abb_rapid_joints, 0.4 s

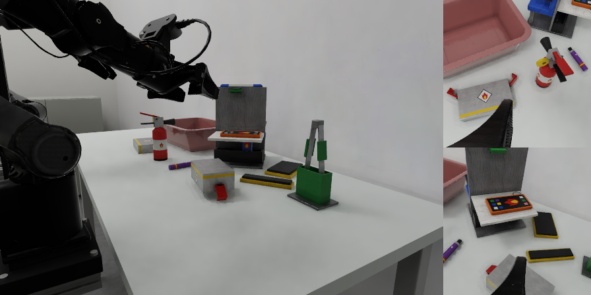R joints 16 47 -17 -13 -2 5, 263 -219 219, 88 27 -40, 34 -94 10, 81. L joints -15 40 -43 -8 49 11, 205 215 261, 65 -31 -69, -42 -91 1, 100. Camera -6 -723 243, 53 82 -22, 84 -55 0
T_ROB_R: MoveAbsJ [15.6,47.3,-16.7,-12.8,-2.3,5.2], vmax, fine, tool0;
T_ROB_R: g_MoveTo 80.6;
T_ROB_L: MoveAbsJ [-14.7,39.9,-43.2,-8.0,48.9,10.8], vmax, fine, tool0;
T_ROB_L: g_MoveTo 99.8;

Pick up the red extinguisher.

T_ROB_R: MoveAbsJ [23.5,81.1,-32.0,-34.8,-24.0,16.0], vmax, fine, tool0;
T_ROB_R: g_MoveTo 79.8;
T_ROB_L: MoveAbsJ [-18.7,54.9,-59.2,-15.8,58.8,26.0], vmax, fine, tool0;
